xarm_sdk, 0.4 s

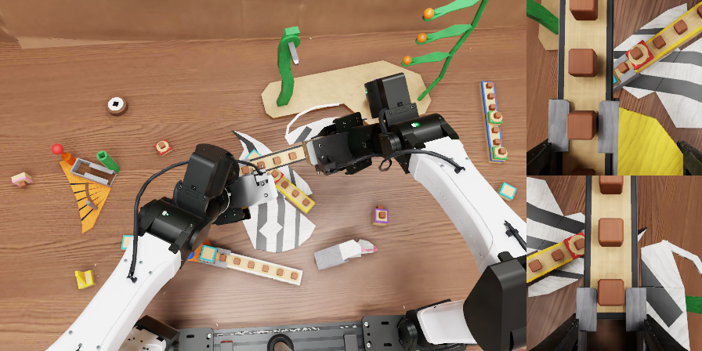R 354 -82 181, 28 59 -76, 85 22 48, 38. L 295 85 173, 52 -32 -79, -85 -22 -48, 74. Camera 44 46 888, 34 -2 -94, -6 -100 0
right.set_servo_cartesian([354.4, -81.6, 181.0, 147.5, -25.9, 120.1])
right.set_gripper_position(342)
left.set_servo_cartesian([295.0, 84.5, 172.8, -148.9, -22.7, -88.9])
left.set_gripper_position(665)

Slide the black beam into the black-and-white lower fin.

right.set_servo_cartesian([353.2, -83.1, 181.1, 147.9, -24.3, 118.9])
right.set_gripper_position(0)
left.set_servo_cartesian([296.2, 80.3, 172.8, -149.0, -22.4, -89.0])
left.set_gripper_position(290)
